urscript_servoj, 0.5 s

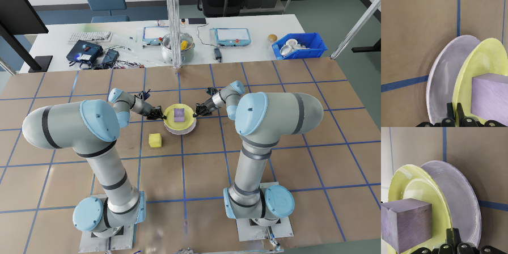R joints 86 -67 118 -138 -46 -5, 519 -78 78, -1 69 -72, 1 -72 -69, 4. L joints -85 -112 -119 -43 46 6, 517 103 73, 0 -70 -72, 1 -72 70, 6. Camera -110 -14 1038, 50 -3 -87, -6 -100 0
servoj([1.5010, -1.1641, 2.0560, -2.4051, -0.8097, -0.0874]) # right
rq_move(245) # right
servoj([-1.4806, -1.9571, -2.0841, -0.7504, 0.8108, 0.1067]) # left
rq_move(238) # left

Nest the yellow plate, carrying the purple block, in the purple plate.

servoj([1.4971, -1.1285, 2.0619, -2.4430, -0.8076, -0.0923]) # right
rq_move(255) # right
servoj([-1.4845, -1.9958, -2.0872, -0.7044, 0.8123, 0.1005]) # left
rq_move(255) # left
